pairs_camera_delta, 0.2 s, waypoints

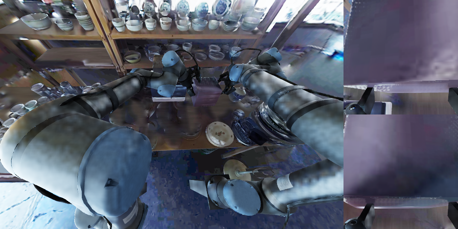R 318 -181 722, -58 34 74, -7 -93 37, 88. L 150 -174 713, 52 25 82, 9 94 -34, 88. Camera 760, 3 -52 -85

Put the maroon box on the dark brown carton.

R: position x=-6 y=-40 z=-58 rotation rx=+0.3 ry=-0.3 rz=-0.1 | L: position x=-2 y=-40 z=-59 rotation rx=+0.2 ry=+0.4 rz=+0.0
